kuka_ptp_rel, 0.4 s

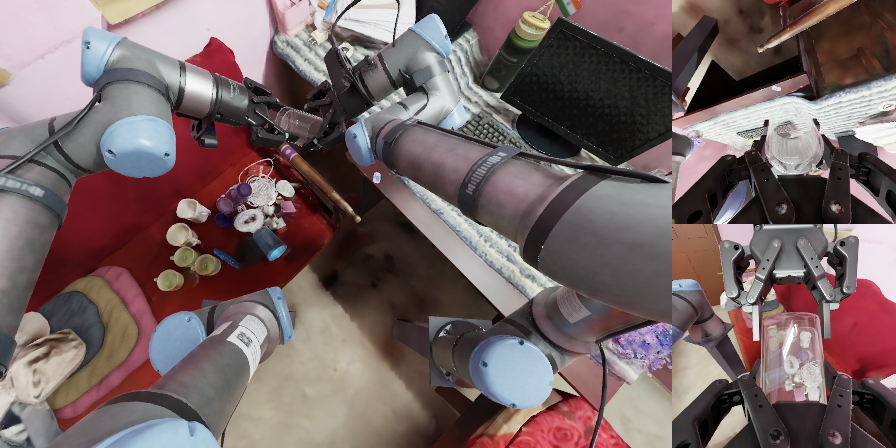R joints -56 -110 -106 -31 146 -62, 458 112 562, -28 81 -52, 95 32 -1, 73. L joints -69 -75 -122 -74 45 -90, 451 131 599, 24 -67 -71, 94 34 0, 67. Camera 89 -6 1074, 29 5 -95, 7 -100 -3

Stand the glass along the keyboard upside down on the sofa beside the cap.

R: PTP_REL {A1 0.00, A2 -0.01, A3 0.00, A4 -0.09, A5 0.00, A6 0.00}
R: GRIP(87.5)
L: PTP_REL {A1 0.02, A2 -0.05, A3 -0.07, A4 0.02, A5 -0.03, A6 0.05}
L: GRIP(26.8)
